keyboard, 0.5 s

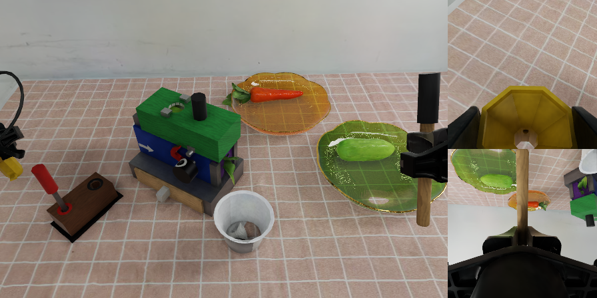R 224 263 266, -12 54 83, -99 0 -15, 13. L -398 372 377, -26 63 73, 88 -16 44, 56. Camera 529, -2 71 70, 100 3 0

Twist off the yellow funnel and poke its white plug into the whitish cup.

R> x13 L> a19 f49 k1 e4 j6 x41
